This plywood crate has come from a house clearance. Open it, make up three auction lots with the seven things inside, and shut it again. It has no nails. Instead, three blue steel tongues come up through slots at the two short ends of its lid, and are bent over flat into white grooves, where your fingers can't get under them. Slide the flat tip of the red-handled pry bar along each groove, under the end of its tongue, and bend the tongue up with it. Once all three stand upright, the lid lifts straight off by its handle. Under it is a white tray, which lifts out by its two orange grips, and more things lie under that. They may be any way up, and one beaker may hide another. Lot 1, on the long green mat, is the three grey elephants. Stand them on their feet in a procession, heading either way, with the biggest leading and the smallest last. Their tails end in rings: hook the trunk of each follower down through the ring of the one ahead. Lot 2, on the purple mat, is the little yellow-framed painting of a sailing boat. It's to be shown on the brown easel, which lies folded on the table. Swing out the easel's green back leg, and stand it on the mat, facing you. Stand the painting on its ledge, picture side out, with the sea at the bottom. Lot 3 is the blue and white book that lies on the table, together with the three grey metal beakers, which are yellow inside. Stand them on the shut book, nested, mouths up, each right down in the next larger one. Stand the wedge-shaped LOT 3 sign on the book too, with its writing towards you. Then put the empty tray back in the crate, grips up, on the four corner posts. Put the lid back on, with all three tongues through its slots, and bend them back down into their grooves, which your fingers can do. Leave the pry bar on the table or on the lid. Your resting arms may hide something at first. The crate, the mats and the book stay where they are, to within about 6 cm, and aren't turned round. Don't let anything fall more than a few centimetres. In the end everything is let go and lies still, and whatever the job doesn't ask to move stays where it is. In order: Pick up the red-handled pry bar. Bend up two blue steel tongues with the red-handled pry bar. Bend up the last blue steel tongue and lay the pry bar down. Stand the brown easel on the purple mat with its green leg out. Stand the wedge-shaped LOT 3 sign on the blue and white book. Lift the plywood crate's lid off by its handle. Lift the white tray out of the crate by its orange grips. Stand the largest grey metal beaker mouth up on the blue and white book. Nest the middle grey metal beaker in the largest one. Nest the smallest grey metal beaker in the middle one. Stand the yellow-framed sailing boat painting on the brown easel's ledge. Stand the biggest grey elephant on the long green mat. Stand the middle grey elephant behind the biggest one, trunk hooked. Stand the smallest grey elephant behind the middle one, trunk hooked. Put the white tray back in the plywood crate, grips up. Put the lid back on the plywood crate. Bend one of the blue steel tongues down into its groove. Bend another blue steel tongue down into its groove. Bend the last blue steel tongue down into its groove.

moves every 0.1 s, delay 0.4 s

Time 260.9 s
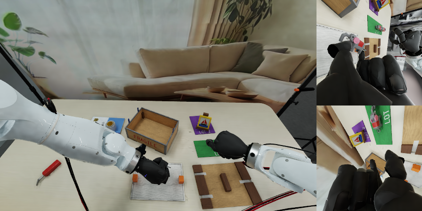C544 R563633329483595527560531426040e626553235 L507643312536581547586491449024e417542298

R488487482507484502500 L509489498510514496490e511491503
R488487482507484502500 L509489498510514496490
R487486483508484502500 L509489498510513495490
R487485485508484502500 L510488498510513495490
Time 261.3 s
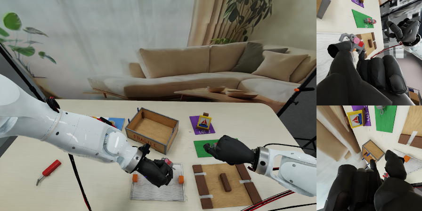C544 R557627322472591531574541447040e626550233 L512638309552570548573493432024e420540299

R487484485508484502500 L511488498510513495490
R487484485508484502500 L511487499510514495490
R487484485508484503500 L511488499510514495490
R486484485508483503500 L511488499511514495490
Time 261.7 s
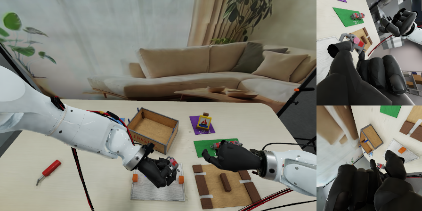C544 R551621314461586533583548471040e626549233 L515634307566560545557499418024e424538300

R486485485508484502500 L511488498510513495490
R491490493505491502500 L507492500506507497490
R491491493504492502500 L506493500505506498490
R491491490505490501500 L506493499506508498490
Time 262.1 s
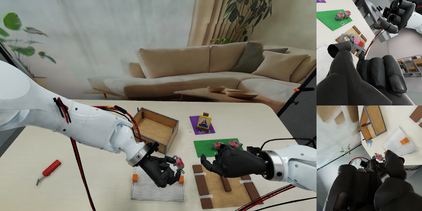C544 R546615307452582532585552494040e626549233 L519630306578549539541507409024e426537300

R491491491505490502500 L507492500506508497490
R493493495503493502500 L504494501504505498490
R493499498502496501500 L504495501504504498490e496505500
R493502499502496500500 L504496500504505498490e495506500
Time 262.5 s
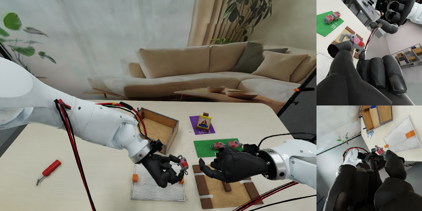C544 R542611303446579529584554511040e626551234 L522627304585542532529515405024e428536301

R492503499502496500500 L504496501503504498490
R492502500502497501500 L503496500503504499490
R493502499501497501500 L503496500503504499490
R493503499501497501500 L503496500504504498490
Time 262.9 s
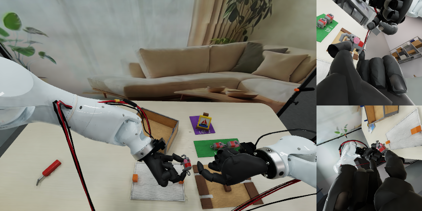C544 R539610301442577527581554522040e626553236 L524624303589537527520520404024e428537301

R495502500 L502497501503503499490e496506500
R497501500 L501498501e496506500
L501499502
L500500502
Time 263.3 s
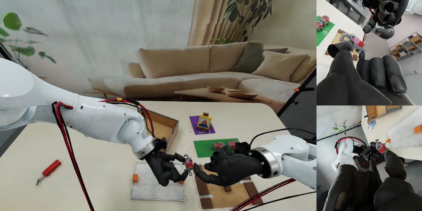C544 R536611300440576526580554526040e625556237 L526623303591534523515525404024e428538301

L500500502
hold
hold
hold
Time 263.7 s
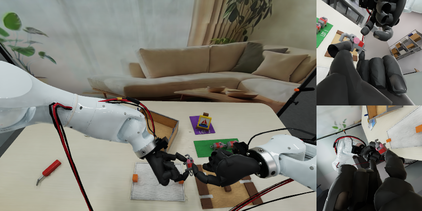C544 R536611300440575526580555526040e625557238 L526622303592534522514525404024e427539301

R495505503501501499500
R492510506502502498500
R491510507
R495506504
R496506503501501499500
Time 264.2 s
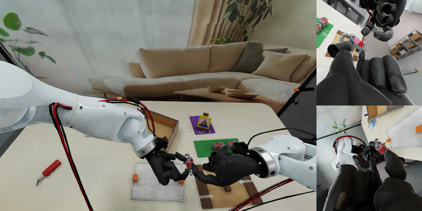C544 R535612301440576527580554526040e625558239 L526622303591534522514525404024e427539301

R496506503
R495505502
R495506502
R496507502
